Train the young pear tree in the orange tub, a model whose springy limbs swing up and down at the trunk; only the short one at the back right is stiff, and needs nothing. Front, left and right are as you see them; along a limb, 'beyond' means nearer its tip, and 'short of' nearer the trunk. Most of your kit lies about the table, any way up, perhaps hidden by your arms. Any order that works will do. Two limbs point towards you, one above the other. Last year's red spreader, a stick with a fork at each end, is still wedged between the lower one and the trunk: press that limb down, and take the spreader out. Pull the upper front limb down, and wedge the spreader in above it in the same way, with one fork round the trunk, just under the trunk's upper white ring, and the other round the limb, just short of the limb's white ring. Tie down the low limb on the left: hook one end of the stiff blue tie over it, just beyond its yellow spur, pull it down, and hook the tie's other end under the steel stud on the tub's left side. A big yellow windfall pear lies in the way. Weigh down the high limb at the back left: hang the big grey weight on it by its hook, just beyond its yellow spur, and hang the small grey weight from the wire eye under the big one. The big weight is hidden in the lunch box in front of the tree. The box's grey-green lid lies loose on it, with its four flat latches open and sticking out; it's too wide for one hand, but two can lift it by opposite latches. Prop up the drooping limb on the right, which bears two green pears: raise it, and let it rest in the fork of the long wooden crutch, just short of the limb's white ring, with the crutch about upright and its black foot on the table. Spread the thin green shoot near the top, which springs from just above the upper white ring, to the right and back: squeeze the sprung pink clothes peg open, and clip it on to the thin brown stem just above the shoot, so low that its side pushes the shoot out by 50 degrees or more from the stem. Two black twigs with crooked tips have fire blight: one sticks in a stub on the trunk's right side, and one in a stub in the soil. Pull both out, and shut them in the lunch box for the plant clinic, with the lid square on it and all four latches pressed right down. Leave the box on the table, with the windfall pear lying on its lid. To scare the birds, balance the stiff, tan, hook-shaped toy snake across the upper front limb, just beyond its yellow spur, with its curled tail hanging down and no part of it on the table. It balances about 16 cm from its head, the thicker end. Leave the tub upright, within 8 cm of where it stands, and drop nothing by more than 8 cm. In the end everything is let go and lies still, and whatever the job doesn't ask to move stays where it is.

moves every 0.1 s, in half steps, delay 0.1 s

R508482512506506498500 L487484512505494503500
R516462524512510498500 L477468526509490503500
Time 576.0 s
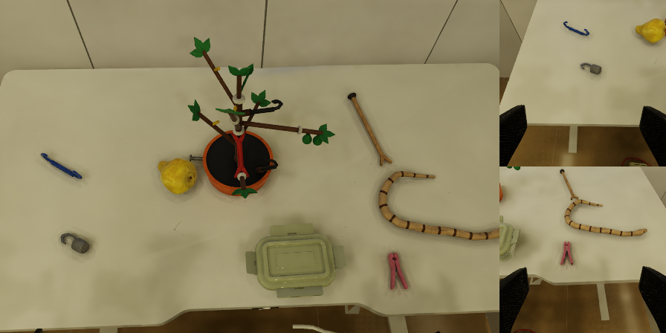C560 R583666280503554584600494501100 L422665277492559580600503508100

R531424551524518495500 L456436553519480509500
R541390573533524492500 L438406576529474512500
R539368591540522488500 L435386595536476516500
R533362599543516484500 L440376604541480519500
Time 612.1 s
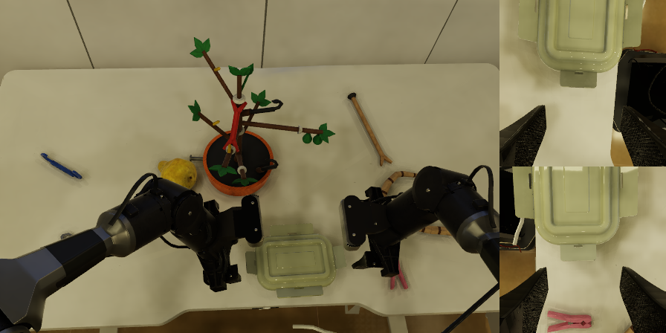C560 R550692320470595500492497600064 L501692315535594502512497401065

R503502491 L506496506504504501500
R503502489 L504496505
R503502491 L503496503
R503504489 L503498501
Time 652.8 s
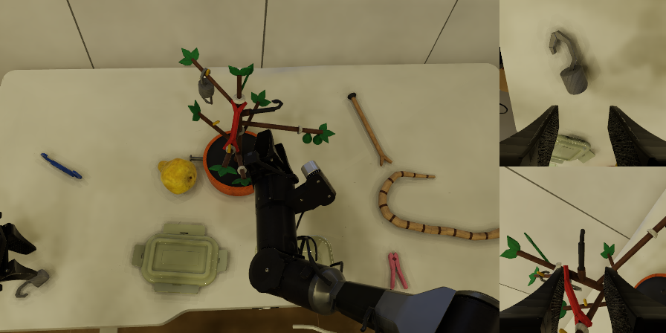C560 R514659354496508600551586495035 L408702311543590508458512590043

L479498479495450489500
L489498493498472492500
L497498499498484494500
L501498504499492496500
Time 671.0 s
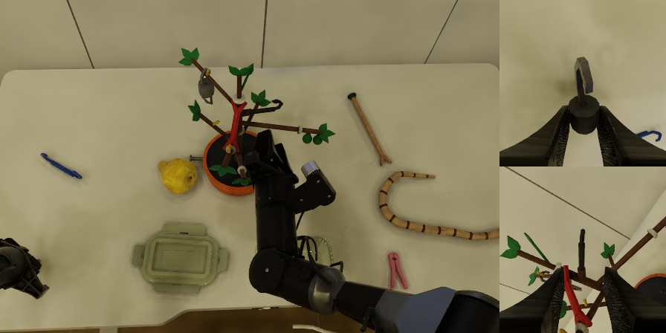C560 R514658354496508600551586495035 L409702317495590542427468560024

L539424586538570549490
L552426586539574551490
L565440574534576550490
L573454565531576547490
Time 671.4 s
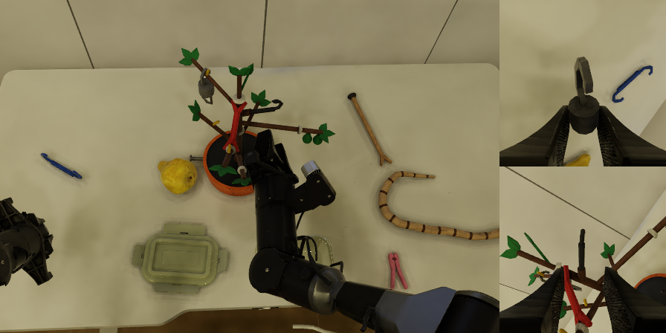C560 R514658354496508600551586495035 L416694327494581558461445573024

L575460560532578549490
L575464560532580551490
L576474562533582553490
L576484562534584554490
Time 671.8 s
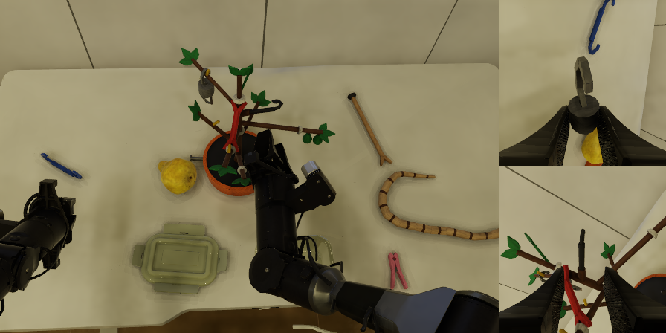C560 R514658354496508600551586495035 L429688337504570572517429568024

L569496567533584553490
L563506568532582551490
L562512577533582546490
L560514586536584543490
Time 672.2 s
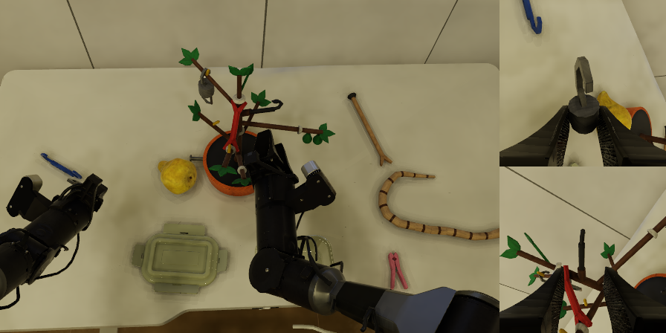C560 R514658354496508600551586495035 L439691346520562575562432539024

L563506602543584539490
L567498609549584535490
L573482613554582531490
L575472615558578526490
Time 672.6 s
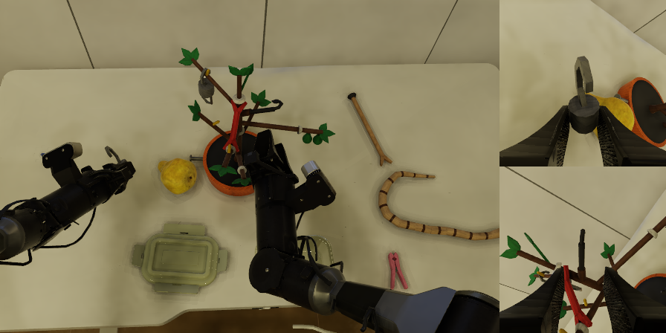C560 R514658354496508600551586495035 L448694361540554574582443497024

L584462608562578525490
L592458601565576522490
L593456591567572521490
L591454585567570521490
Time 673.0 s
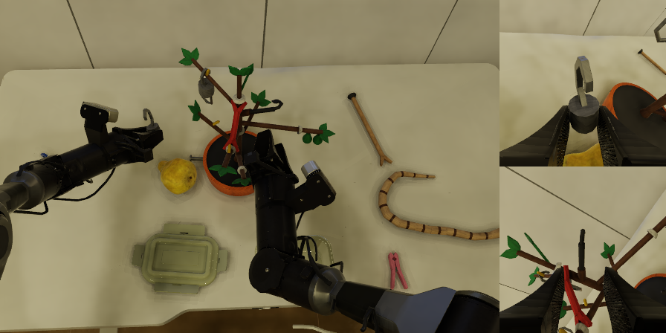C560 R514658354496508600551586495035 L462689382567536565575468442024

L592458574570566522490
L594462565570562522490
L575472546557548516490
L558480530541536510490
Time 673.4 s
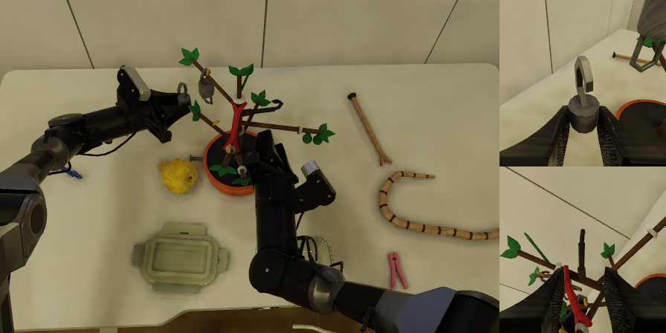C560 R514658354496508600551586495035 L475684393581525552554499416024

L531486513522522504490
L514490504511512501490
L506490498503506497490
L504490499
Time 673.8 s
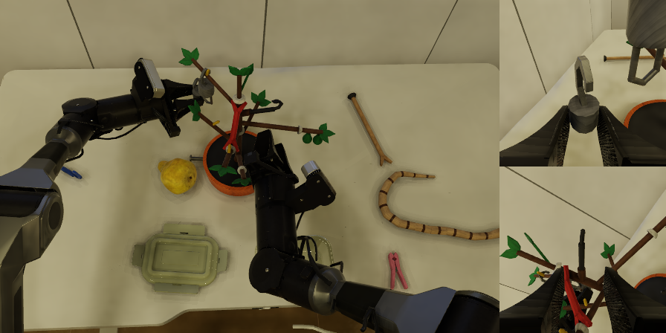C560 R514658354496508600551586495035 L480684396586523546544513411024

L502490499
L502490499
L502492499
L502490499
L502490499
L502490499
L502490499
L502490499
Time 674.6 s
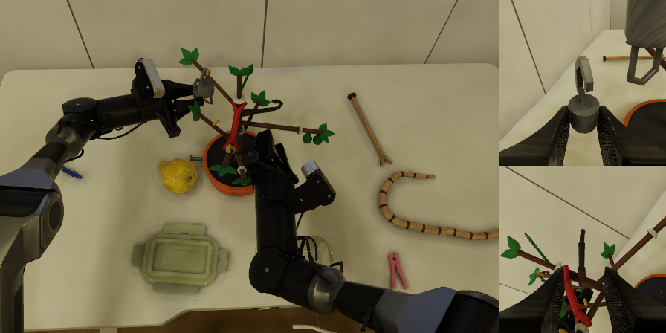C560 R514658354496508600551586495035 L480684396586523545543513411024

L502492499
L500494500
hold
hold
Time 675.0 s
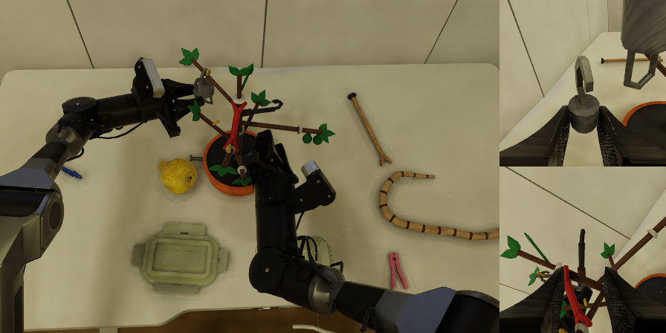C560 R514658354496508600551586495035 L481683396587521544542513410024

hold
L499498503
hold
hold
hold
L499496503
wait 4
L504494499497496499490
L508488498495494497490
L521492487491492499490
L537494478487492500490
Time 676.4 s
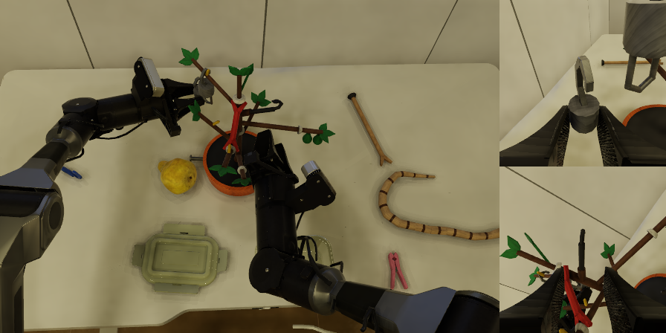C560 R514658354496508600551586495035 L481682395587521545544510411024

L542498472487494500490
L539500471488494502490
L515500474494496502490
L491498478501498502490
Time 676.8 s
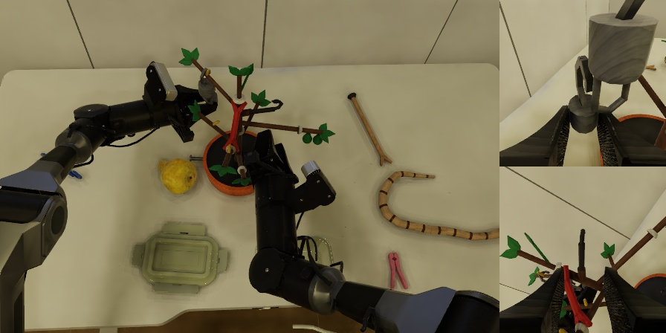C560 R514658354496508600551586495035 L488682390586524545546503411024

L479498479
L478498477
L483514484501500502490
L491530490
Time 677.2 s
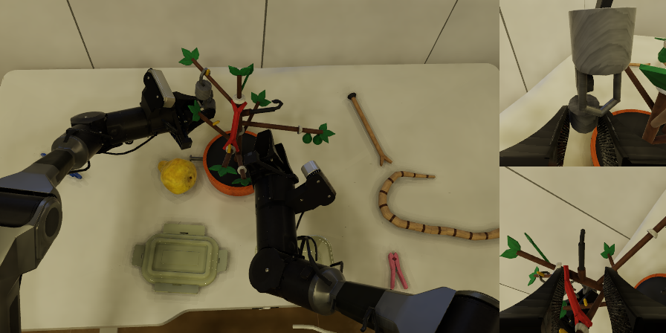C560 R514658354496508600551586495035 L485683388586524546546503411024

L496528495
L497530499
L496532501
L495532504
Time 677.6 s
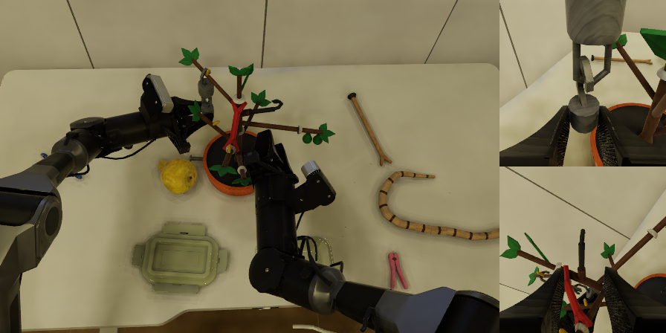C560 R514658354496508600551586495035 L485687387586524546546503411024

L493530504
L491524505
L493520504
L494518502
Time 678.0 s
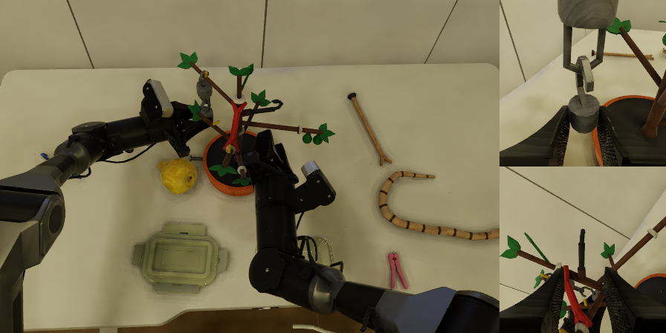C560 R514658354496508600551586495035 L484690388586524546546503411024

L494518502
L499516498503502503490
L505514494504504505490
L505510494
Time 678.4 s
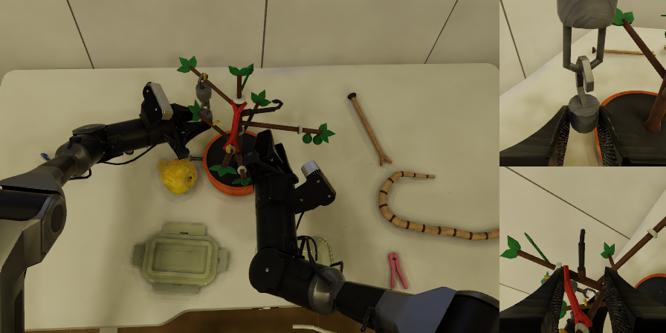C560 R514658354496508600551586495035 L484692388586524545546504411024

L503508495
L501506496
L501506496
L501506496
L501506496
L501506496
L499506498
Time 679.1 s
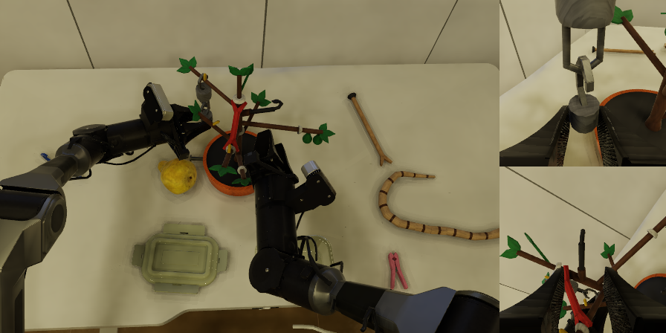C560 R514658354496508600551586495035 L484692388586524545546505411024

L501506497
L501506497
L499506498
L499506498
L499506498
L501506497
L501506496
L501504497
L501504497
L499504498
L499504498
L501504497
L501506497
L501506497
L499504498
L499504498
L501504497
L501504497
L501504497501500502519
L499504498501500502519
L499504498501502502516
L499504498
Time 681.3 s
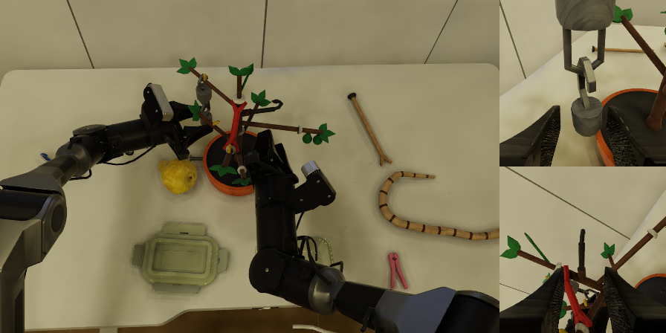C560 R514658354496508600551586495034 L484693388586524545546505411042

L501504497
L501506496
L501506496
R498500513 L501504496
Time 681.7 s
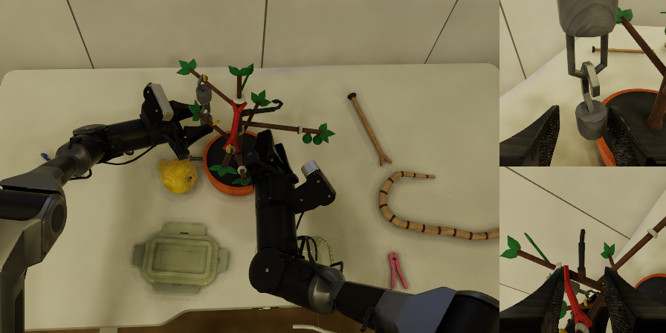C560 R514658354496508600551586495034 L484692388586524545546505411042

R497500524502498499500 L501506496
R493498531504496499500 L487498492
R493500538 L472490486501500502500
R494504527 L454486472
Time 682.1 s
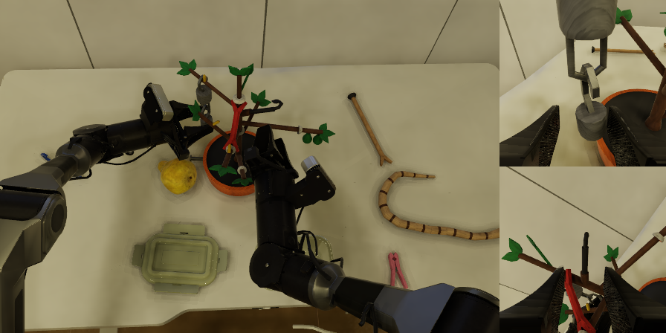C560 R513658357495506600552586498034 L483692387586524545545504411042

R495506516 L437480465
R494506508 L442482468
R496506508 L456486472
R496506508 L470476476498502501500
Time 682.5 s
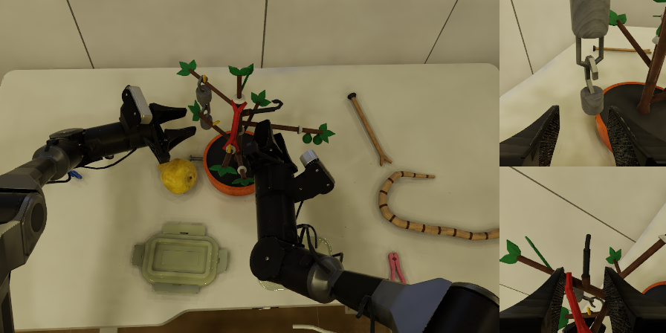C560 R513658359495505600552586498034 L473689384585524546547505412042

R496506508 L476462478
R496506508 L477420472497502499500
R496504508 L474384464496502495500
R498504507 L489360457496502493494
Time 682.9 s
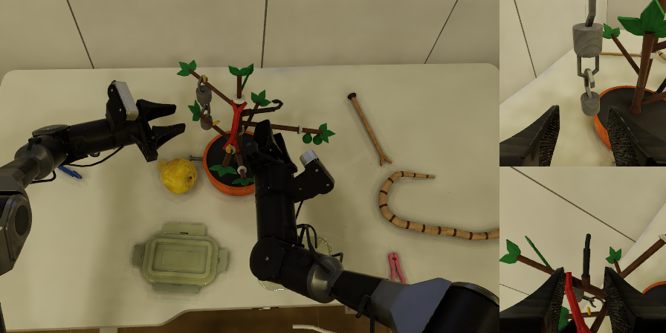C560 R513658359495506600552586498034 L470678381586523546546504411042

R497504505 L506352452496502493494
R497504505 L538362455496502493491
R497504503 L564372457496500493494
R499504504 L599400461496500493500
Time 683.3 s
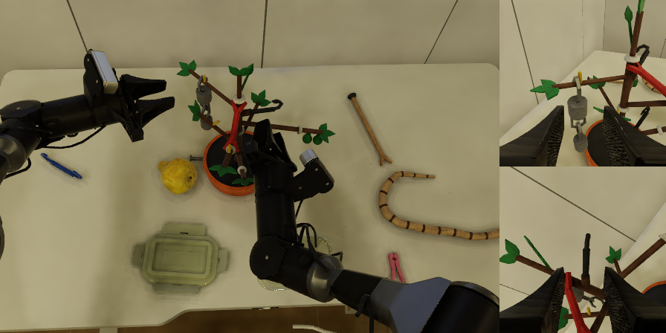C560 R513658359494506600552586498034 L471656376587519546546502411032

R499502504 L617418466496498493500
R499502503 L602450477
R497504503 L580472488497498497500
R497504503 L541486498
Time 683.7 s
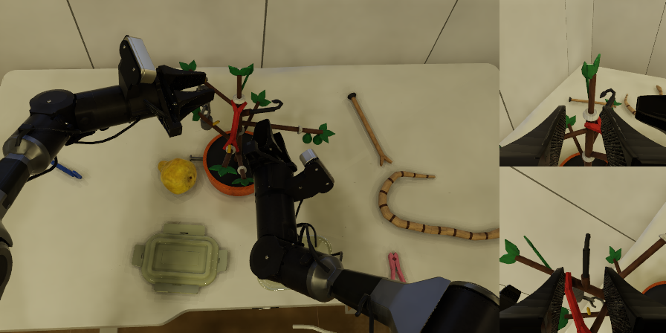C560 R513658359494506600552586498034 L491644369589517542543499410031

R499502503 L516492503
R499502503 L502496508
R499502503 L496496508500494500500
R497502503 L496496508
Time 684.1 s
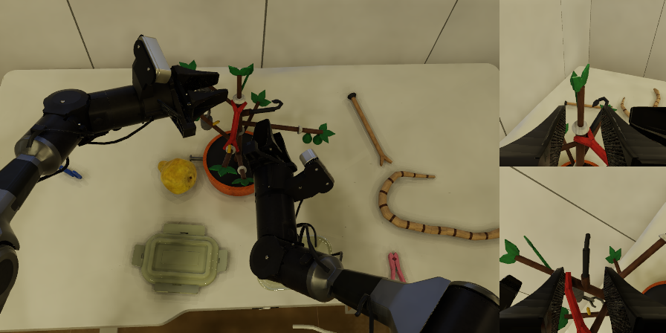C560 R513658359494506600552586498034 L493643369589517543543499410031

R497504503 L496496508
R499502503 L498496507
R499502503 L497496505
R499502503 L497496505
L497496505
R499502503 L497496505
L497496505
L499496504
hold
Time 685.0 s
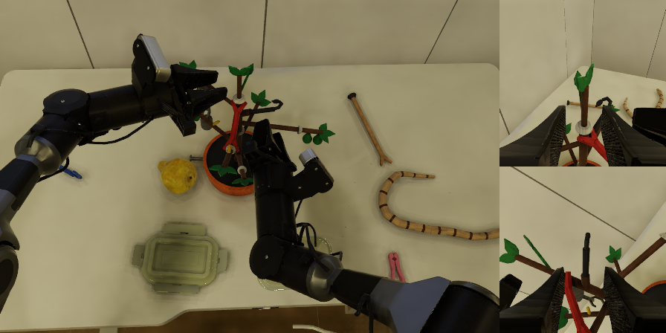C560 R513658359494506600551586498034 L492644370588517544545499411031

hold
hold
L501496497
hold
hold
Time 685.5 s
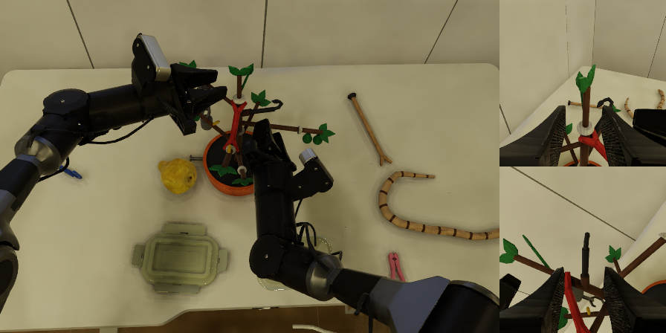C560 R513658359494506600551586498034 L492643370588517545546499411031

hold
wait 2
R500502508 L508510504
R500502515 L514518510496500499500
R502504527501498502500 L526518515496500499494
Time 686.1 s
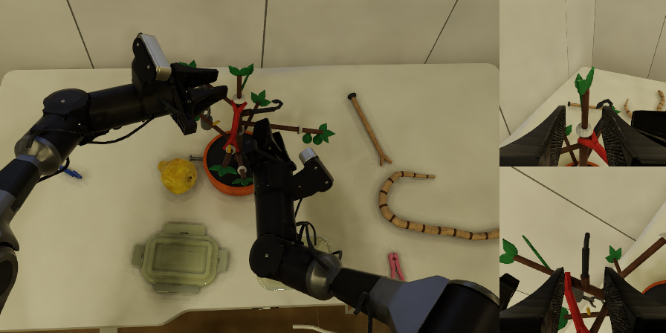C560 R513658360494506600551586498034 L493643370588517545546499411031

R500504534 L533520519498500501494
R499502536502498499500 L533516519
R498502534 L529514518
R497500532501500496500 L522514516
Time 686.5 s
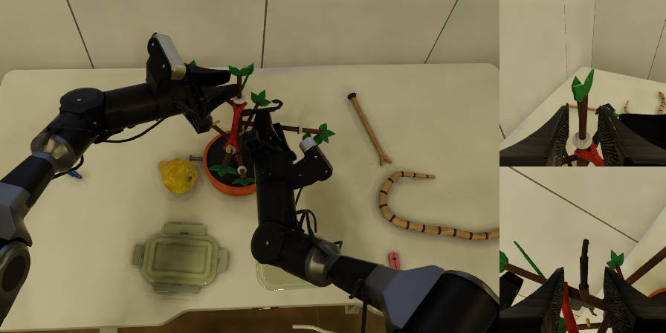C560 R513659366493505600551586499034 L499645372588517544545498411025

R497500530 L515512514
R499500523 L507504508
R499500517 L503494503502500499500
R500502508499500498500 L501494502
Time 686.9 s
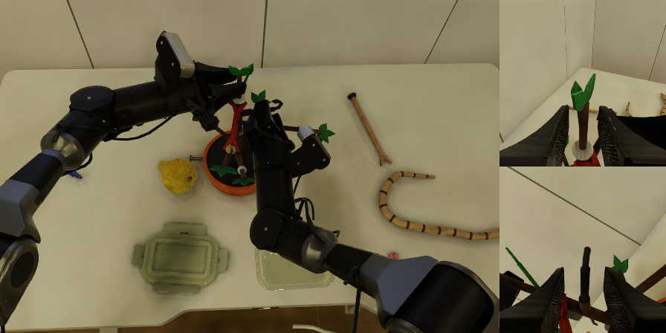C560 R512659371494506600551586498034 L500645373588517545546498411025

R499500504500500500500
R500500500500500500494 L501498502503500501494
R500498500500500500494 L501498502503500501494
R500498500500500500488 L501498502503500501488
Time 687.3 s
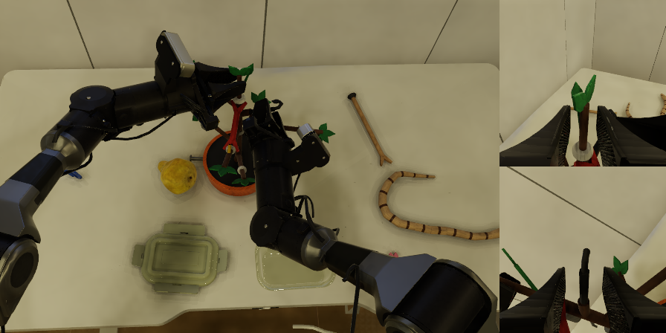C560 R512660371494506600551586498030 L500645373588517545546498411020

R500498500500500500488 L500498500503500501489
R500498500500500500488 L500498500503500501491
R500498500500500500488 L500498500503500501494
R500500500500500500490 L500498500500500500494
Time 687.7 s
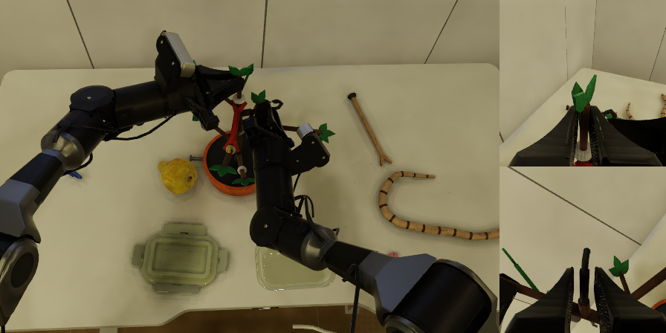C560 R512660371493506600551586498015 L500645373588517545546498411009

R502500499500500500492 L500498500500500500495
R502500499500500500494 L500498500502500499495
R502500499500500500495 L500498500502500499504
R502498499500500500495
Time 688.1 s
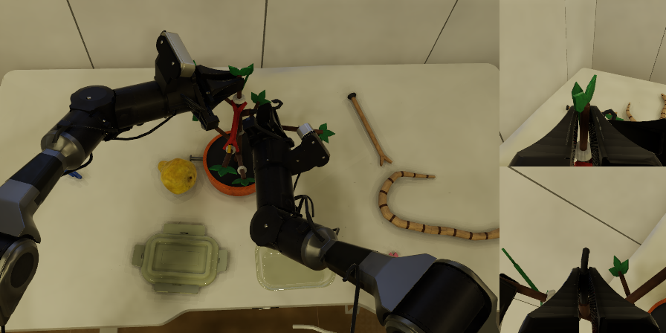C560 R512660371493506600551586498007 L500645373588517545546498411009

R502498499500500500495
R504492499499502498504
R508484498
R511484495498502492500
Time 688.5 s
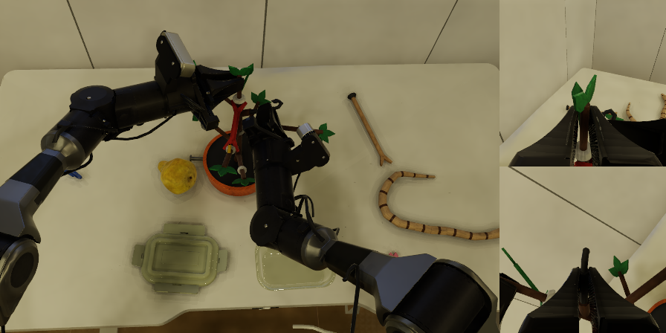C560 R512660371493506600552585498007 L500645373588517545546498411009

R515484493497502490500
R520484492497502490500
R524484490498502494500
R520488492
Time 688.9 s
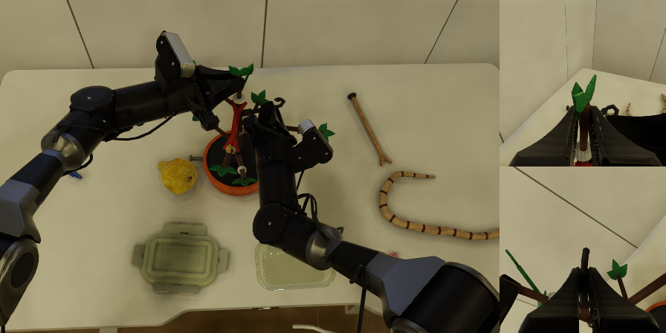C560 R514658371494508599556583497007 L500645373588517545546498411009

R519488492
R516488491499500498500
R514490491
R515492493
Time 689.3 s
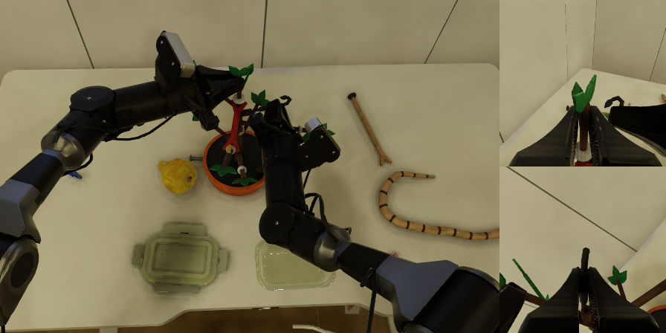C560 R516656370494508600556583497007 L500645373588516545546498411009

R513494494
R507500496
R502506499
R500506500
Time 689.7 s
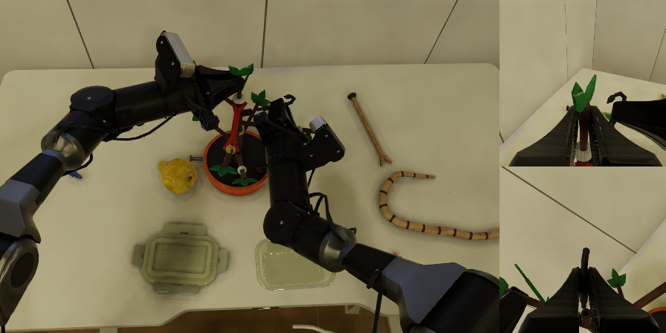C560 R517655370494508599556583497007 L500645373588516545546498411009

R500504500
R502504499
R502504499
R500504500
R499504498
R499504498
R499504498
R499504498
R499504498
R500504500
R499504498
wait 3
R509494495
R518486490
R531480478
R542472468
R537494444487490512500
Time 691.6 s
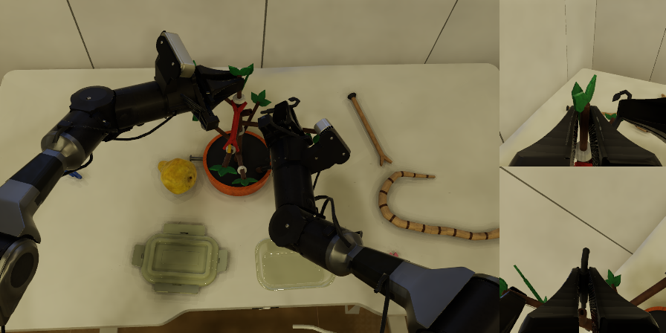C560 R521654367494509599557582496007 L500645373588516545546498411009

R526520423474478523500
R525548417454470540500
R530564420440468550500
R532566429429474554500
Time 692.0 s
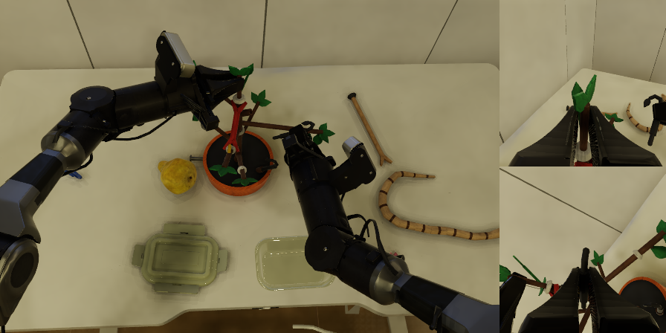C560 R526659355478527594544588485007 L500645373588516545546498411009

R531564432422482553500
R515558435417488549500
R501554437415490543500
R489562430407494531500
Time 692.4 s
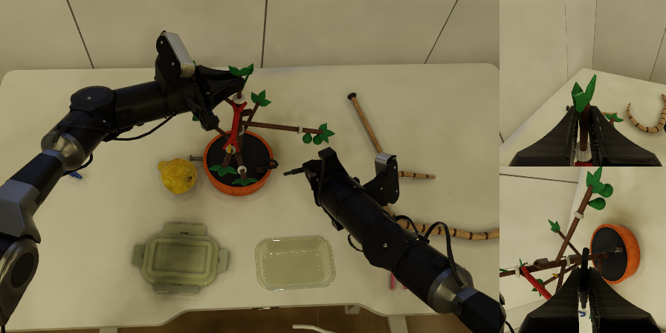C560 R530671344459556572523583449007 L500645373588516545546498411009

R483568424403496518500
R483576411401498504500
R484578400400498493500
R493572395405500483500
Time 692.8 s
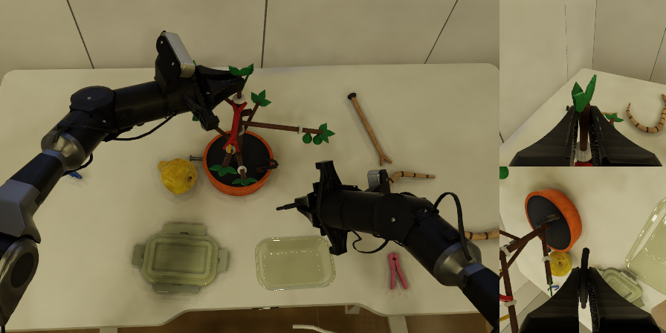C560 R527681333454580539521553417007 L500645373588516545546498411009

R503564394409502476500
R507546414428502476500
R509530434445504479500
R505514463469504487500
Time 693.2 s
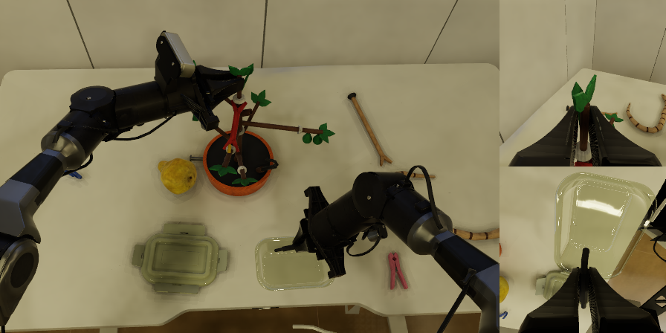C560 R528691318464593499524509403007 L500645373588516545546498411009

R500504481484504495500
R498498492493502498500
R496496495
R494496495
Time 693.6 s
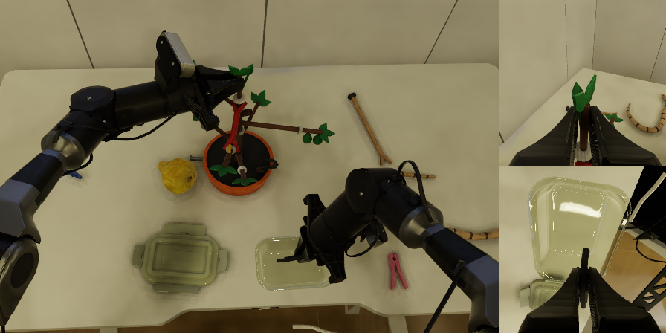C560 R529692315468594492524499403007 L500645373588516545546498411009

R496498495
R496498495
R496498495
R496498495
R496498495
R497498497
R497498497
hold
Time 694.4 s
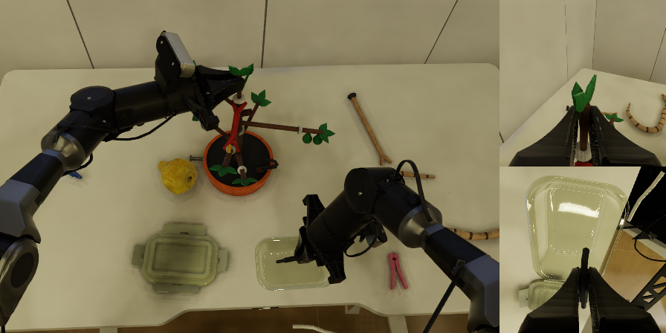C560 R528692315468594491524498403007 L500645373588516545546498411009

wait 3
R496510499
R493524498501500504500
R496546499
R496564501
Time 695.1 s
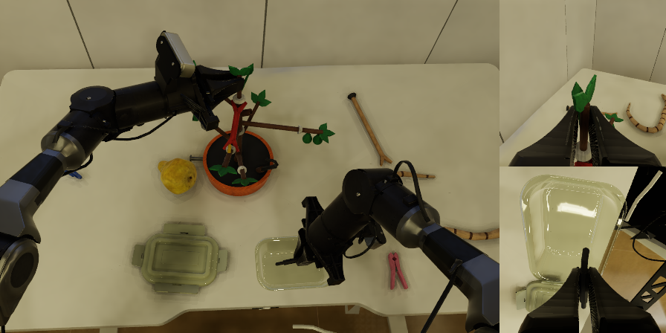C560 R528694314469594489524497403007 L500645373588516545546498411009

R497572503
R499570504
R499554504
R499540504
